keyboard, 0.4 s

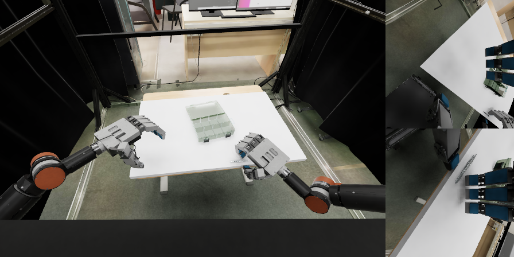R 229 680 372, -3 95 30, 10 31 -95, 30, tips -100 -66 136, -97 -107 133, -71 -124 130, -45 -139 126. L -199 571 347, 7 100 -4, 19 3 98, 120, tips -103 42 146, -143 184 138, -113 200 137, -83 213 136. Base. Head 0 50. Camera 686, -1 77 64, 100 1 0

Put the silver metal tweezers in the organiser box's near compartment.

R> a1 w4 z3
